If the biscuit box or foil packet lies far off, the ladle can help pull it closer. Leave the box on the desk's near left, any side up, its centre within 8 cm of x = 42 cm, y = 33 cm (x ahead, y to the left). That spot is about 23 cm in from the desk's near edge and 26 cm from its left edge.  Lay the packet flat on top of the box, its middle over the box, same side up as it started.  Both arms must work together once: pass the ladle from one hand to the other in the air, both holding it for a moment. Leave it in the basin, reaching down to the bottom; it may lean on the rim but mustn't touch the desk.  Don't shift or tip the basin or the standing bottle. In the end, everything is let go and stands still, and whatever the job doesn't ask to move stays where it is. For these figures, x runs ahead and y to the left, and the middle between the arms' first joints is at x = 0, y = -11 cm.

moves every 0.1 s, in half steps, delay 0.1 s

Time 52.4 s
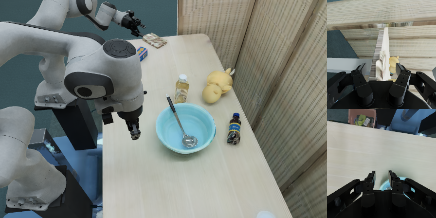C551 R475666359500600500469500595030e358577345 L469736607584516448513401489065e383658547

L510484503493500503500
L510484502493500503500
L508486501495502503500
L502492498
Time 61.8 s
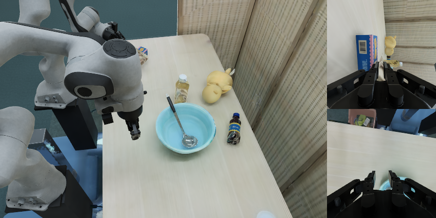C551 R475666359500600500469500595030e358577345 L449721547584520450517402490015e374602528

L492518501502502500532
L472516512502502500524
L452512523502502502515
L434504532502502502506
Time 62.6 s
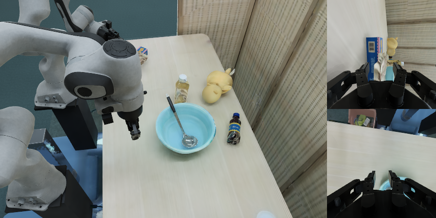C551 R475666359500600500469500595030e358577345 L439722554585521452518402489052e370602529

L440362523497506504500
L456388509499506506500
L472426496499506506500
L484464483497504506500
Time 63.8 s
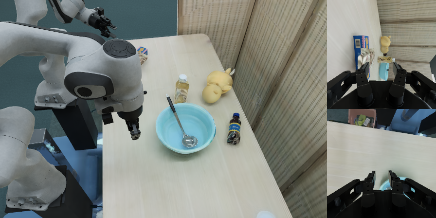C551 R475666359500600500469500595030e358577345 L430704558584520450518402490052e368594521

hold
hold
hold
L502504500
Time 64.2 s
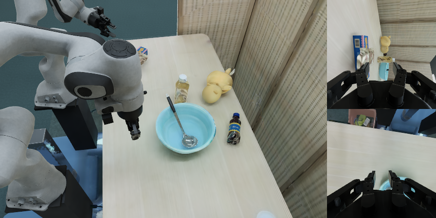C551 R475666359500600500469500595030e358577345 L430703557584521450518402490052e368593520

L502504502
L502504502
L502504502
L502504502
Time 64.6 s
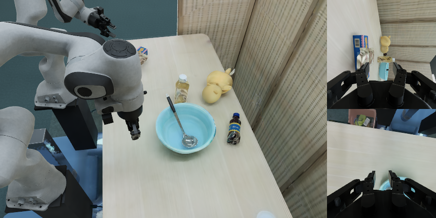C551 R475666359500600500469500595030e358577345 L430703557584521450518402490052e368593520

L502504502
L502504502
L502504502
L502504502
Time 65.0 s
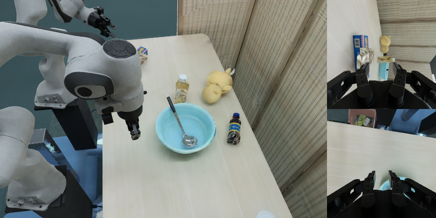C551 R475666359500600500469500595030e358577345 L430703557584521450518402490052e368593520

L502504502
L502504502
L502502502
hold
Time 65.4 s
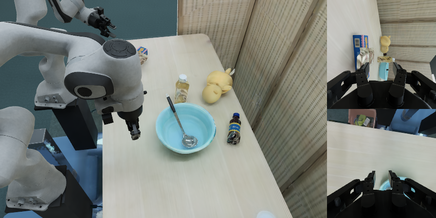C551 R475666359500600500469500595030e358577345 L430703557584521450518402490052e368593520

L501502504
L499500504
L499500504
done
